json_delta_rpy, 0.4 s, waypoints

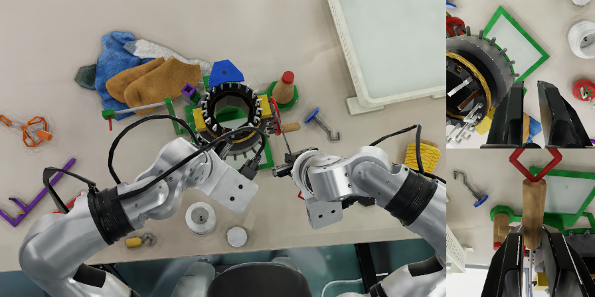R 259 -88 187, 33 11 -94, -30 95 0, 14. L 251 51 215, 17 -20 -96, -76 59 -26, 12. Camera 90 39 927, 26 -1 -96, -4 -100 0

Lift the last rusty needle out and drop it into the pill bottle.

{"right": {"position": {"x": -1.7, "y": -0.8, "z": -1.6}, "rotation": {"roll": -0.4, "pitch": 0.6, "yaw": 0.4}, "grip": 0.00}, "left": {"position": {"x": 24.9, "y": -8.1, "z": 20.9}, "rotation": {"roll": 12.1, "pitch": -11.6, "yaw": -22.5}}}
